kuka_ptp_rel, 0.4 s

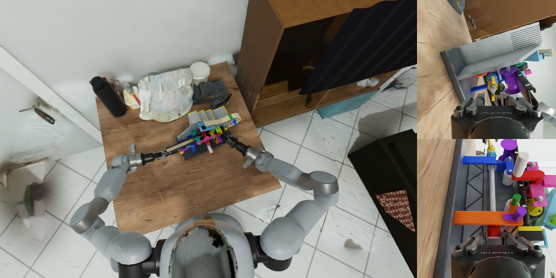R joints -14 41 -74 77 -30 6 47, 561 -106 84, 65 76 3, -4 -1 100, 24. L joints 40 -40 23 -61 -86 41 67, 472 136 82, 17 -98 -5, -25 -10 96, 29. Camera 78 -21 1264, 36 -2 -93, -8 -100 -1

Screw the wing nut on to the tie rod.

R: GRIP(0.0)
L: PTP_REL {A1 -0.60, A2 -0.28, A3 2.25, A4 -2.12, A5 -5.91, A6 -1.90, A7 -5.07}
L: GRIP(28.8)
